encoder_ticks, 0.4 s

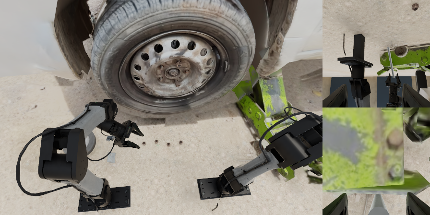R joints -71 105 71 -43 2 11, 120 -610 206, 4 -22 -97, -99 -14 -1, 59. L joints -8 93 55 -65 48 -74, 203 93 253, -26 -72 -65, 94 -33 -1, 55. Camera -103 7 993, 53 -3 -85, -9 -100 -2
1243,3243,2858,1558,2070,2175,59,1953,3109,2675,1312,2599,1209,55

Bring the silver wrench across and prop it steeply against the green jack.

1249,3159,2956,1352,2073,2187,60,1953,3109,2675,1312,2599,1209,55
